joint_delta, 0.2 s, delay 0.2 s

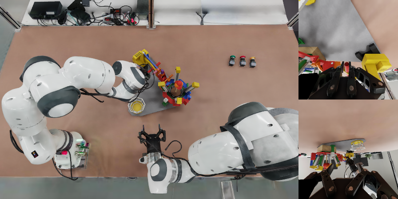R joints 94 29 13 -120 -74 95 -27, 88 13 153, 94 9 -34, -7 100 5, 84. L joints -54 29 -4 -116 -90 188 -98, 459 38 114, 38 -41 -83, 72 69 -1, 16. Camera -83 20 1058, 34 0 -94, 0 -100 0

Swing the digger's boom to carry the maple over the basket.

R565481505412431413544501 L513460502489510461476484
